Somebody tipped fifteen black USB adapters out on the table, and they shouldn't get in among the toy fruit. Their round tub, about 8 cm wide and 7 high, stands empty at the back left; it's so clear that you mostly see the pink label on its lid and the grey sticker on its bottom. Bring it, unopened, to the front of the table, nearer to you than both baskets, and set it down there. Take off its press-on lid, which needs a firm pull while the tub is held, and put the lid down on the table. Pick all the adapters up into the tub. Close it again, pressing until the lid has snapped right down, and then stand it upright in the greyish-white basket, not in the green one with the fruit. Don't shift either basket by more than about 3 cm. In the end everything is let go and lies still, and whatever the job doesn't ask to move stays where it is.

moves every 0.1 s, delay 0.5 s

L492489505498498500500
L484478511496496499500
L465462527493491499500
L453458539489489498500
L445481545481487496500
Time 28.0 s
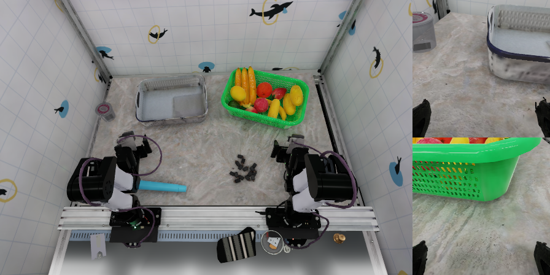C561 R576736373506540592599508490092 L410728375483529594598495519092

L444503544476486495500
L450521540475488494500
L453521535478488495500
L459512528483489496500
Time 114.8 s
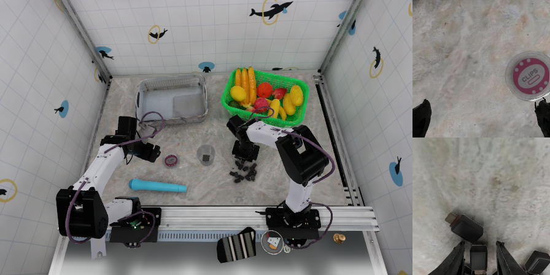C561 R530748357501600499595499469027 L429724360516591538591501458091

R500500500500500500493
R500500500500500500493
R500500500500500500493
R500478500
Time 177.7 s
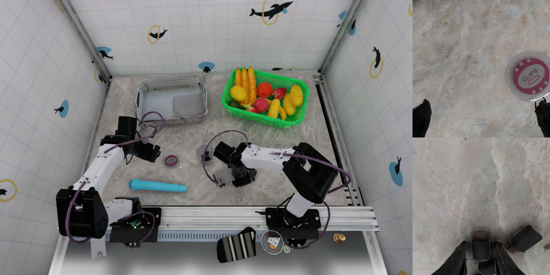C561 R522747331501600499472501596024 L429724360516591538591501458092

hold
R499499501501500501482
R499499501501500501482
R499499501501500501492
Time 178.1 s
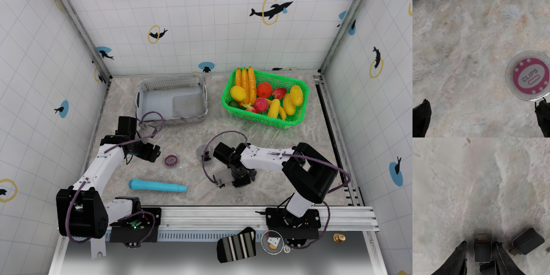C561 R522747331501600499471501596024 L429724360516591538591501458092

R500499501500500500493
R500499501500500500493
R500479501
R500459501
R495435504500504500490
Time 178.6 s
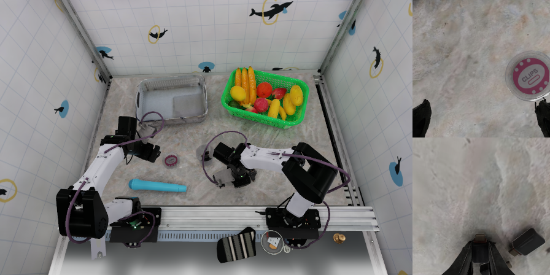C561 R522747331501600499471501596014 L429724360516591538591501458092

R494420505500508500490
R482436516498512498490
R472459524496514495490
R462487532494515492490
R457504536493516491490
R461513534494516493490
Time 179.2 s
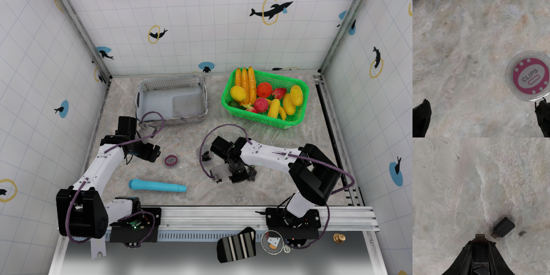C561 R516732335496600503474496596014 L429724360516591538591501458092

R464514532495516495490
R483525518496516495490
R498536507496517495490
R509536498496513495490
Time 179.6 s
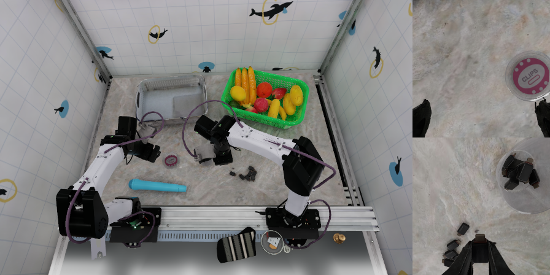C561 R501722346495600504485495599014 L429724360516591538591501458092

R507534500498508497490
R503525503499505499490
R502517503
R502511503
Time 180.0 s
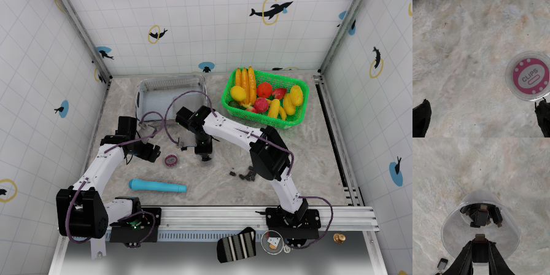C561 R488729356498600501501499600014 L429724360516591538591501458092

R503509502
R504509501
R505509501
R505509501
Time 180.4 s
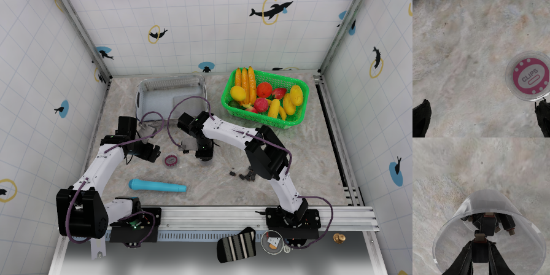C561 R489735356500600500507500600014 L429724360516591538591501458092

R504507500
R502504500
hold
hold
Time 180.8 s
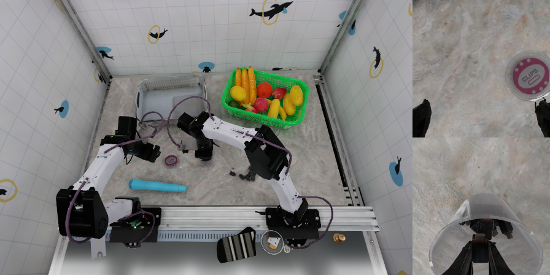C561 R488735356499600501507499600014 L429724360516591538591501458092

hold
hold
hold
hold
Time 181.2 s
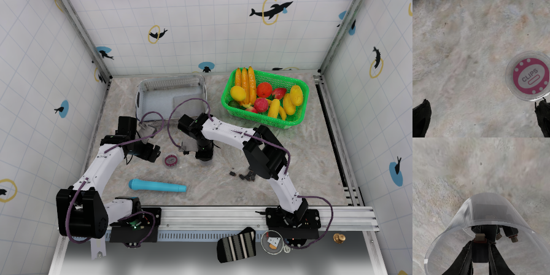C561 R489738355501600499507501600014 L429724360516591538591501458092

hold
R500499500500499500514
R500499500500499500509
R500499500500500500506
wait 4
R500481500
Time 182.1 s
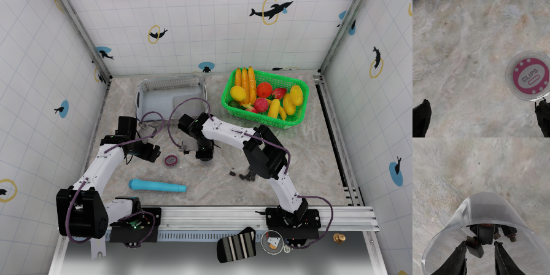C561 R489738356501600499508500600022 L429724360516591538591501458092

R500462500
R511448493500505502500
R524443484500510504500
R548461467500515505500
